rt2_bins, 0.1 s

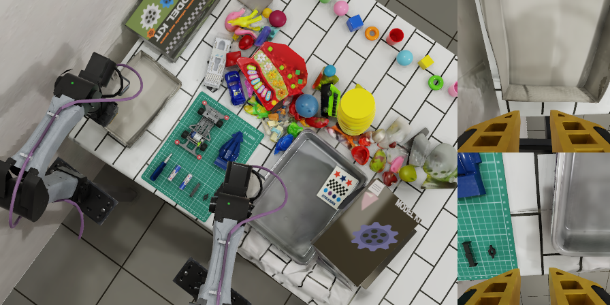R 229 -130 105, 8 -2 -100, 1 -100 2, 19. L 216 283 113, 0 1 -100, 2 -100 -1, 20. Camera 213 -105 1422, 8 5 -100, 60 -80 1

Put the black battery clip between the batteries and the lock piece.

0 129 126 129 128 129 128 204 128 128 128 128 128 128 200
